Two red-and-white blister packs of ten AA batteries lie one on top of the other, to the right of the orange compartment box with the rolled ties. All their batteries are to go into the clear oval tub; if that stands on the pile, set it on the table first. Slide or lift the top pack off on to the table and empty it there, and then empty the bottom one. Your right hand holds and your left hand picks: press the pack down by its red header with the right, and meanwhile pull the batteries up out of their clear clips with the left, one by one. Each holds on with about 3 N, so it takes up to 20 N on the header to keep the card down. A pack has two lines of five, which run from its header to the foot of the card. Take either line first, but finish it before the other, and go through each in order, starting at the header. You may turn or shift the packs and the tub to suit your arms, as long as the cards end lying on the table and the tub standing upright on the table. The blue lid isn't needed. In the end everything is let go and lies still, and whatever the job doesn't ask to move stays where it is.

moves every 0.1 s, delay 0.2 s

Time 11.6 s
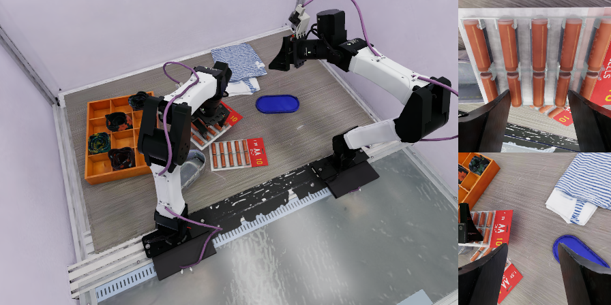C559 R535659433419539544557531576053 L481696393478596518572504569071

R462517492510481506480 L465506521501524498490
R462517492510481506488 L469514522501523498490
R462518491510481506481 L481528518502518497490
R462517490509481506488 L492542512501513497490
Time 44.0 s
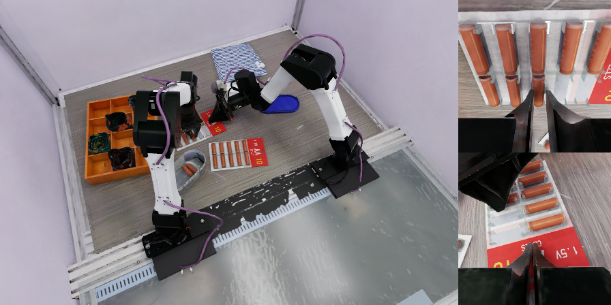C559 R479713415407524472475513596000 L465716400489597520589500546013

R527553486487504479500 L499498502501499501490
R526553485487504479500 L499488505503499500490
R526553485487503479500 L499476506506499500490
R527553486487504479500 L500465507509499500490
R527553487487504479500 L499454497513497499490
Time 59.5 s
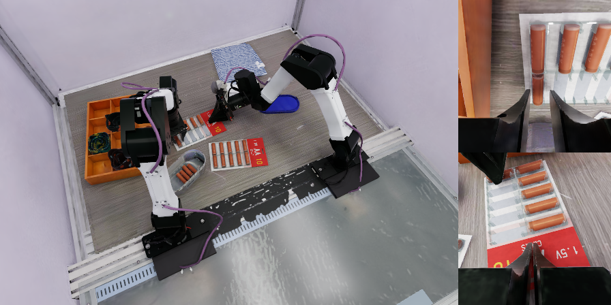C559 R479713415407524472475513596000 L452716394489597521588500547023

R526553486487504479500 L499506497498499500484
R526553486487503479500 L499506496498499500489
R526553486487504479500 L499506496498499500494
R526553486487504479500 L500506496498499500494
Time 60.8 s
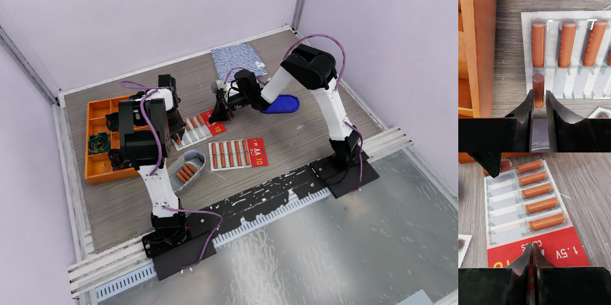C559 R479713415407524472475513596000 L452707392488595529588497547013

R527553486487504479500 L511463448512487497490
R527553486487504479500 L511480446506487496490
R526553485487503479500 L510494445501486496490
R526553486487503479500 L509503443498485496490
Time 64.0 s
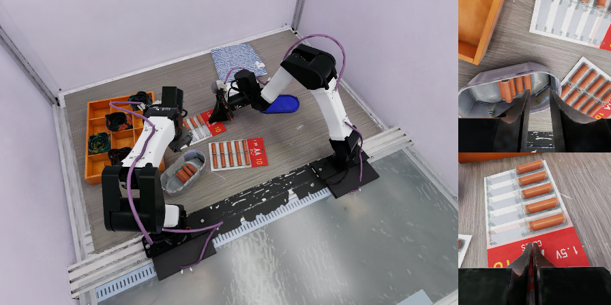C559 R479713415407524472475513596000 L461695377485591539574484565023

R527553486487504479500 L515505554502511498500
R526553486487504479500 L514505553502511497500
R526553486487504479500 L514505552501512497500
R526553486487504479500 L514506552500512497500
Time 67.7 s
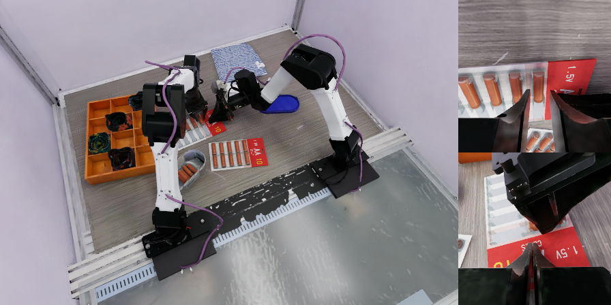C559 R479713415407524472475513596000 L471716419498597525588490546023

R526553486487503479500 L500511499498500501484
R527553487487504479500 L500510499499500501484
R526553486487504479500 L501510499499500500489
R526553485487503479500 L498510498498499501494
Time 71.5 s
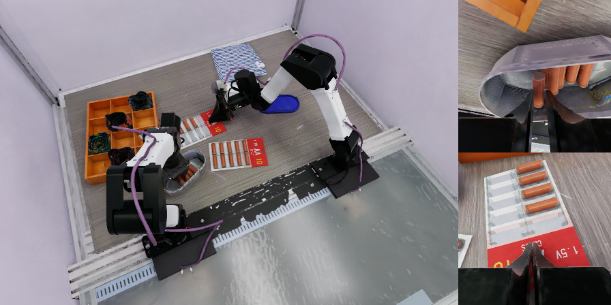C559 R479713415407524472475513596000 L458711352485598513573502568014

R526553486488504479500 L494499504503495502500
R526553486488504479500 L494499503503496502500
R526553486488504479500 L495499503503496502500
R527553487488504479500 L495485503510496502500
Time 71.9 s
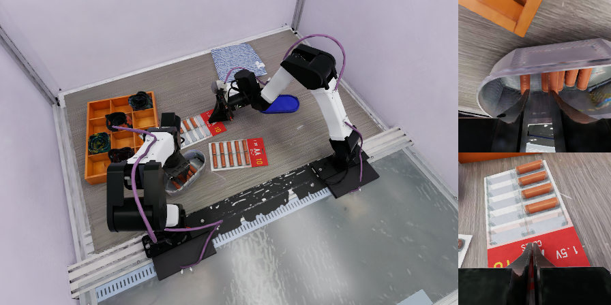C559 R479713415407524472475513596000 L457711352485598514572501569023

R527553488487504479500 L497471503516497502500
R527553487487504479500 L498460504522498502500
R526553487487504479500 L499457501521499501500
R526553486488504479500 L502463512514502501500
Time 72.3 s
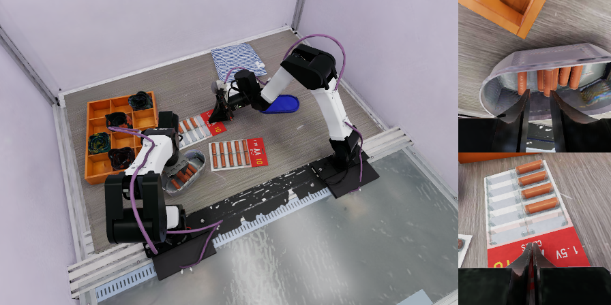C559 R479713415407524472475513596000 L456703356483594530570490571023

R526553486488504479500 L505467526507505501500
R526553486487504479500 L508473540505507502500
R526553487487504479500 L509480546504508502500
R526553487488504479500 L509494545502509502500
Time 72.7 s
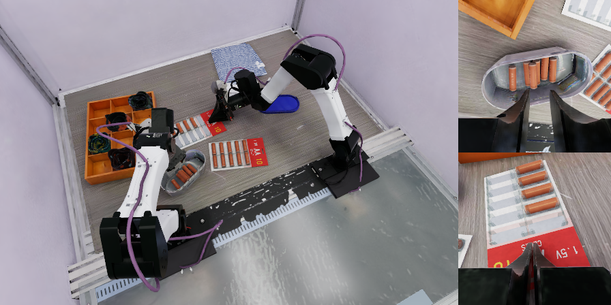C559 R479713415407524472475513596000 L456692362483589543571481568023

R526553487488504479500 L508500547501509502500
R526553486487504479500 L508504552500510502500
R526553487487504479500 L510508552500511502500
R526553487487504479500 L511508553500512502500
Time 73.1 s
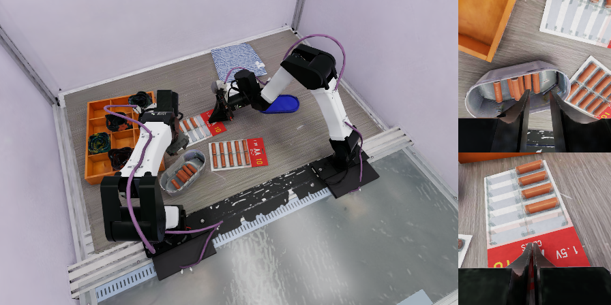C559 R479713415407524472475513596000 L458694374484591539574485566023

R526553487488504479500 L512507553500512501500
R526553487488504479500 L512505554500512501500
R526553486488504479500 L513506553499512501500
R526553487487504479500 L514507550498512500500
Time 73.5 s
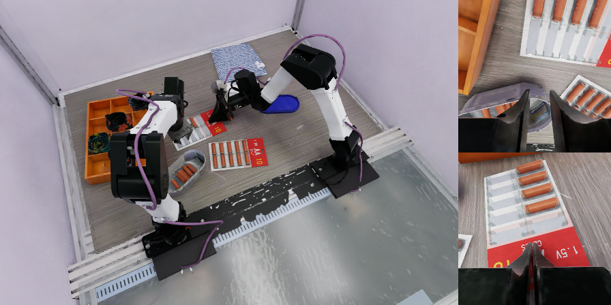C559 R479713415407524472475513596000 L459699388484592535578490561023

R526553487487504479500 L515508549498512500500
R527553487487504479500 L514509547497512500500
R526553486488504479500 L514509542496512500500
R526553486488504479500 L514508535495512500500
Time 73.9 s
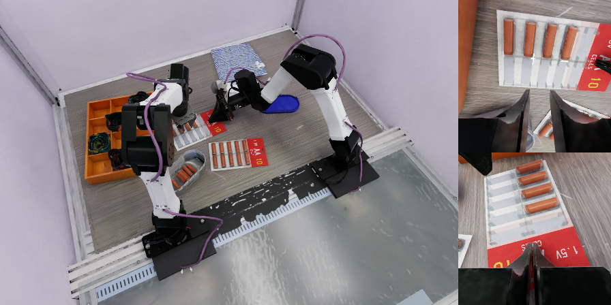C559 R479713415407524472475513596000 L461703404485593534582493557023

R526553486487504479500 L514507526494511499500
R527553487488504479500 L513506518494510499500
R527553487488504479500 L512504513494509499500
R526553487488504479500 L511503507495508499500
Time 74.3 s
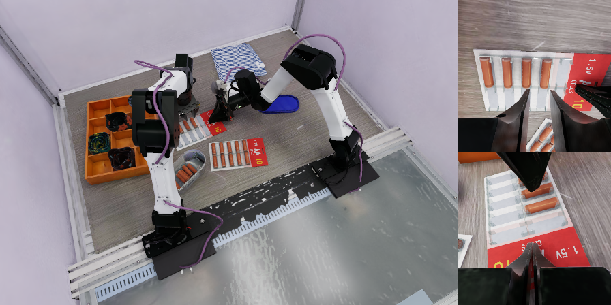C559 R479713415407524472475513596000 L462706416486593533585495552023

R526553487487504479500 L511505501495507499500
R526553487487504479500 L510507496495506499500
R526553487487504479500 L510509494495506498500
R526553486488504479500 L509509495495506498500
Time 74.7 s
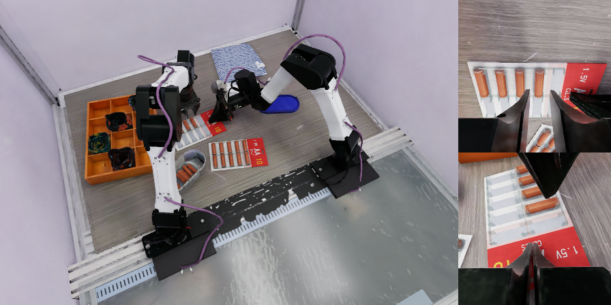C559 R479713415407524472475513596000 L463707418486594530586497550023

R526553486488504479500 L509509496495505498500
R526553486487504479500 L509509496495505499500
R527553487488504479500 L509506497496505499500
R527553487488504479500 L509503497497505498500
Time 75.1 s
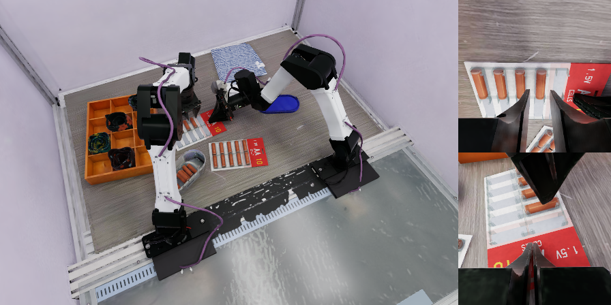C559 R479713415407524472475513596000 L463710418486595527587498550023

R526553487488504479500 L509500498498505498500
R526553487487504479500 L509499498499505498500
R526553487487504479500 L509499498499505498500
R526553487487504479500 L509499498499505498500
R526553486488504479500 L508499499499504499500
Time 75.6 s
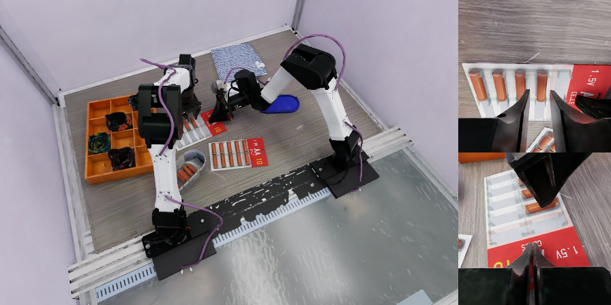C559 R479713415407524472475513596000 L463711417487596526587499549023

R526553486488504479500 L506499499499503499500
R526553487487504479500 L503498499
R527553487487504479500
R527553487488504479500
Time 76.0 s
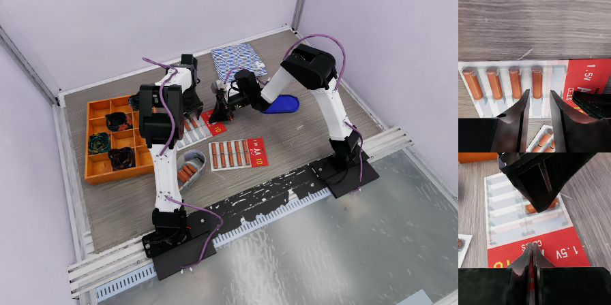C559 R479713415407524472475513596000 L465711417489596526589498546023

R526553486488504479500
R526553486488504479500
R526553487487504479500 L498500501
R527553487487504479500 L498500501
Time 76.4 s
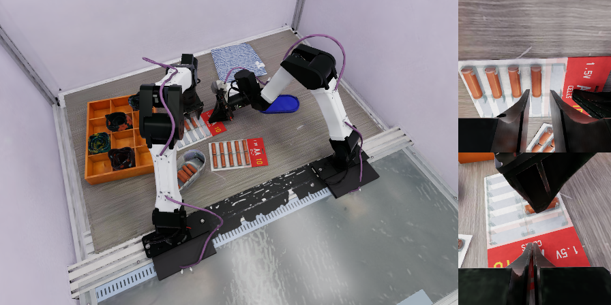C559 R479713415407524472475513596000 L465711417489596525589498546023

R526553487488504479500
R526553486488504479500
R526553487488504479500 L499507499498499500500
R527553487487504479500 L498515498496499500500
R527553487487504479500 L498520496495499501500
R526553487487504479500 L498523494494499501500
R526553486488504479500 L498519495495499500500
R526553486488504479500 L498514497497499500500
R526553486488504479500 L498509498498499500483
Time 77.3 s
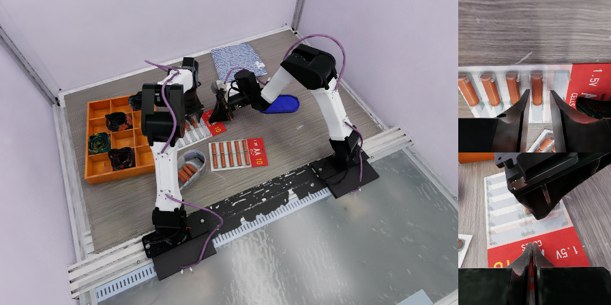C559 R479713415407524472475513596000 L465716416489597521589501546023

R527553487487504479500 L499509498498499500483
R527553487487504479500 L498509497498499501489
R527553487488504479500 L500509498499500500494
R526553486488504479500 L500509498499500500494
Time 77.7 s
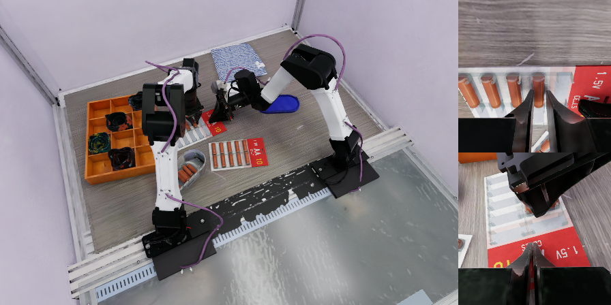C559 R479713415407524472475513596000 L465716416488597520589501546013

R526553486488504479500 L500509498499499500494
R526553487487504479500 L500499502501500500490
R527553487487504479500 L500489506502500499490
R527553487487504479500 L500478507505500499490
R526553486488504479500 L500466508507500499490
R526553486488504479500 L498454493511498499490
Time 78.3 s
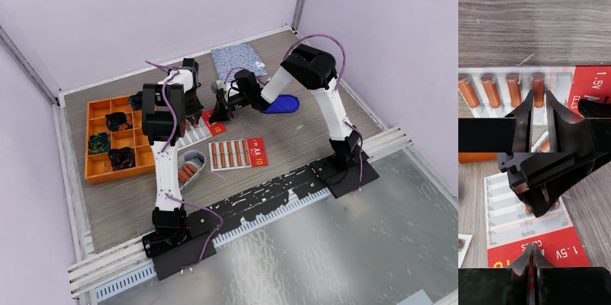C559 R479713415407524472475513596000 L465716416489597520589501546013

R526553486488504479500 L495443478514496499490
R526553487488504479500 L492432461518493498490
R526553488488504479500 L489428449518491499490
R526553488488504479500 L489440455518490499490
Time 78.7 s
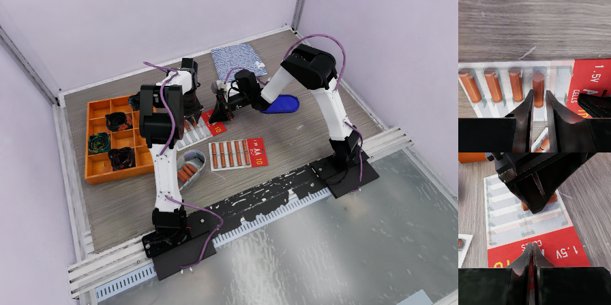C559 R479713415407524472474513596000 L465709410489596525588498547013

R526553488488504479500 L489455462516490499490
R526553487488504479500 L488473464512490499490
R526553487488504479500 L487483461508490500490
R526553487488504479500 L486487459507489500490
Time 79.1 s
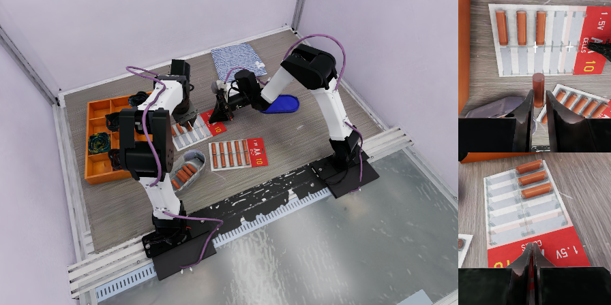C559 R479713415407524472474513596000 L463695395489592536585490551013

R526553487488504479500 L486487459508489500490
R526553487488504479500 L486488457508489500490
R526553487488504479500 L486489457507489501490
R526553488488504479500 L487491456506490501490
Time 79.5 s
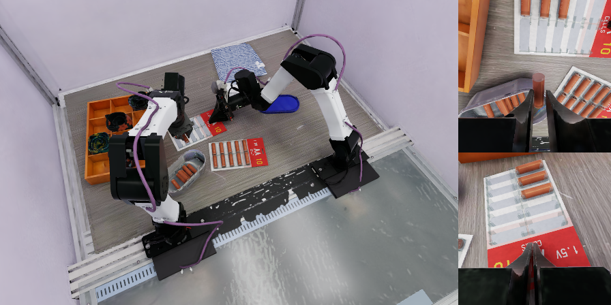C559 R479713415407524472474513596000 L460694381488591539581487557013

R526553488488504479500 L487494454504490501490
R526553487488504479500 L486497451503490501490
R526553487488504479500 L486501449502489500490
R526553487488504479500 L487504448501489500490
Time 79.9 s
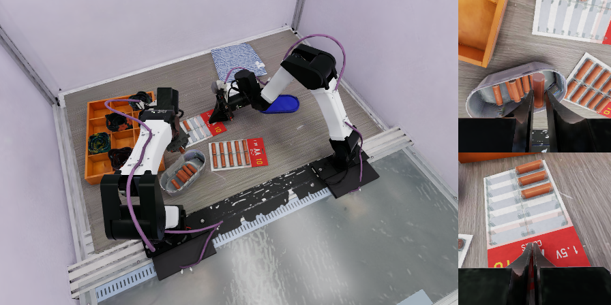C559 R479713415407524472474513596000 L458692369486589543577483561013

R526553487488504479500 L488507447501490500490
R526553487488504479500 L491520458492492500490
R526553487488504479500 L493533469484495500490
R526553488488504479500 L496545483477496499490
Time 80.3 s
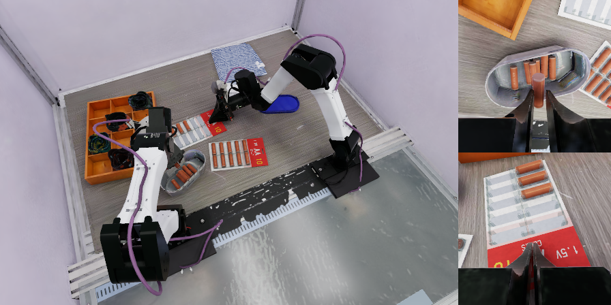C559 R479713415407524472474513596000 L455692355483587545572480566013

R526553488488504479500 L497553489474497499490
R526553487488504479500 L498538495482498500490
R526553487488504479500 L497521502491498501490
R526553487488504479500 L497505505500498501514
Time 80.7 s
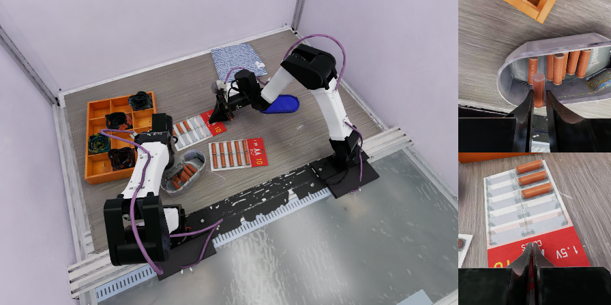C559 R479713415407524472474513596000 L455707349484598516571500570013

R526553487488504479500 L497500505503498502510
R526553487488504479500 L497498504503498502509
R526553487488504479500 L497497503503498502500
R526553487488504479500 L497497502502498502500
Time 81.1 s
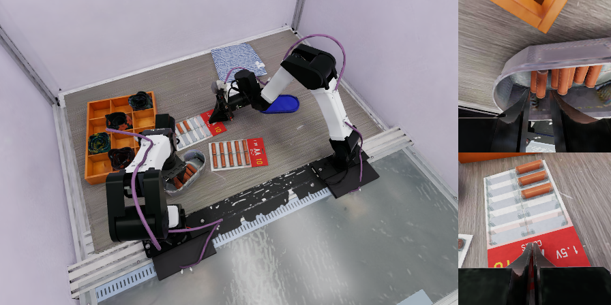C559 R479713415407524472474513596000 L455709350484598514571502570023

R526553487488504479500 L497497501502498502500
R526553487488504479500 L497484502510498502500
R526553488488504479500 L497471502517498502500
R526553488488504479500 L498460507522499502500
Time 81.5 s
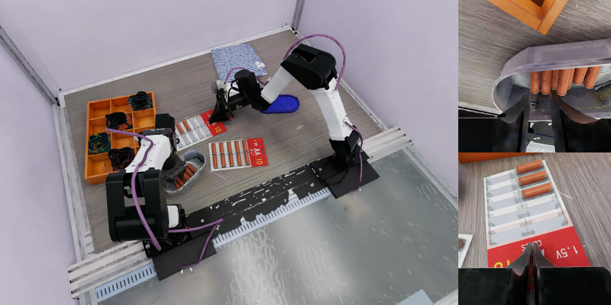C559 R479713415407524472474513596000 L455709351484598515571501571023

R526553488488504479500 L499459507520500502500
R526553487488504479500 L501465520512503502500
R526553487487504479500 L502466537508506502500
R526553487488504479500 L503475548505507502500
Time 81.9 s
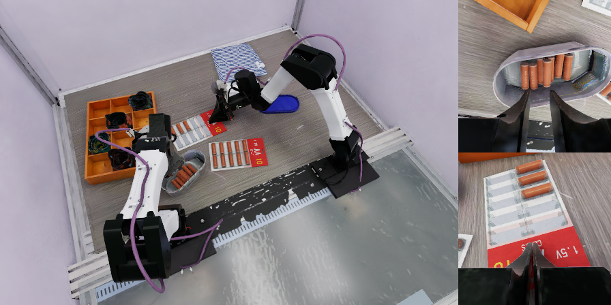C559 R479713415407524472474513596000 L454696355482590540571484569023

R526553487488504479500 L504487551504508502500
R525553487488504479500 L504501549502509503500
R526553487488504479500 L504509549500510503500
R526553487488504479500 L504507553501510502500
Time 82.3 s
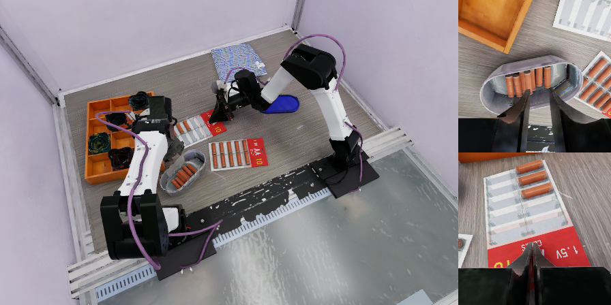C559 R479713415407524472474513596000 L455693367483590539573485566023

R526553487488504479500 L503507556501510502500
R526553487488504479500 L504506555501510502500
R526553487488504479500 L505505555501511501500
R526553487488504479500 L506505554500511501500
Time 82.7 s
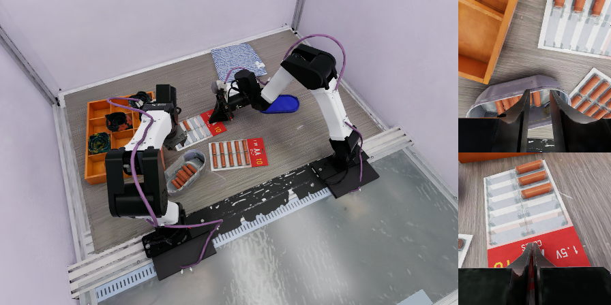C559 R479713415407524472474513596000 L455698380484592535577490562023

R526553487488504479500 L507506553499511501500
R526553488488504479500 L508507552498511500500
R526553488488504479500 L509508550497511500500
R526553488488504479500 L508508545497511500500
